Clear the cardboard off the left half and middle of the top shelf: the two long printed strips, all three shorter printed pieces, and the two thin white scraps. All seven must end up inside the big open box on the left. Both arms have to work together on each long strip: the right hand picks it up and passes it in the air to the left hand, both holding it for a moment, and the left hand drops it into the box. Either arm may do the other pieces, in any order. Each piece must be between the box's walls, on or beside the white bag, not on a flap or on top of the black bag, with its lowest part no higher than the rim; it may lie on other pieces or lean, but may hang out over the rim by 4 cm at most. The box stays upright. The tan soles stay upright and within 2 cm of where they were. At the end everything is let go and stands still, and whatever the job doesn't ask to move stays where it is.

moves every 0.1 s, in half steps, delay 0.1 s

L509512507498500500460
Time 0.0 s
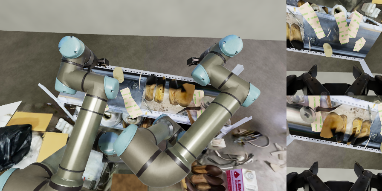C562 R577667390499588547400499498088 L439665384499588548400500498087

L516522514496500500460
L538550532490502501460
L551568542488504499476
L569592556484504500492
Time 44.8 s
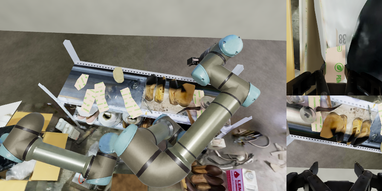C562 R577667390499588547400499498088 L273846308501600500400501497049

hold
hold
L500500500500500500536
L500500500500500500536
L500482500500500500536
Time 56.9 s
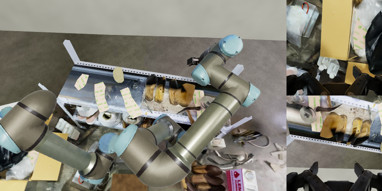C562 R577667390499588547400499498088 L317781332500600500400500494087

L624414541500504500500
L624416539500506500500
L625416537500506500500
L626416539500506500500
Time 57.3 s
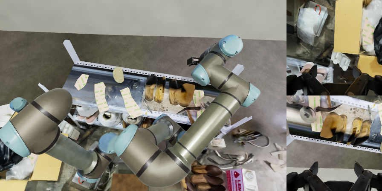C562 R577667390499588547400499498088 L340765339500600500400500497087

L622418546
L619420554500506500500
L612426573500506500500
L605430586500508500500
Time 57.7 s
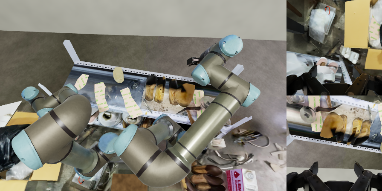C562 R577667390499588547400499498088 L362751348500600499400500501087

L588444610500506500500
L573452624500506500500
L549470641502506500500
L536480645500506500500
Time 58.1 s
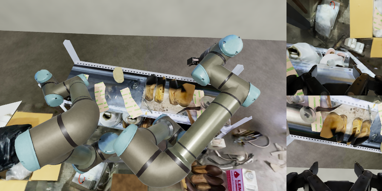C562 R577667390499588547400499498088 L376741370500600500400500505087

L518494651500506500500
L508500652
L500506651500506500500
L498506651
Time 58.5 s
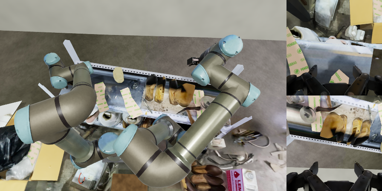C562 R577667390499588547400499498088 L378741398500600500400500508087

L498506653500506500500
L498506653500506500500
L499522645500506500500
L500540637
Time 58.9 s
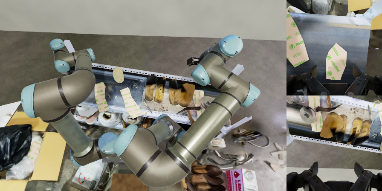C562 R577667390499588547400499498088 L377742427500600500401500512087

L501568593498502500500
L502584554
L502574516
L503556508
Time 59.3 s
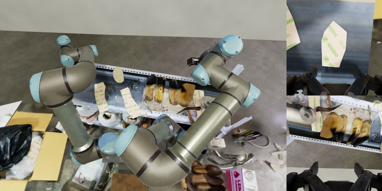C562 R577667390499588547400499498088 L377755439500600500401500513087

L502526500
L502512500
hold
hold
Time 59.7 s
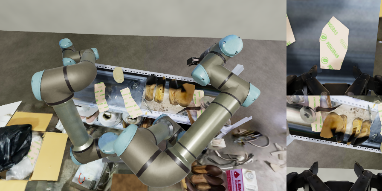C562 R577667390499588547400499498088 L377759439500600499401500513087

L502514502
L504528503
L502544504500498500500
L502552504
L500542502
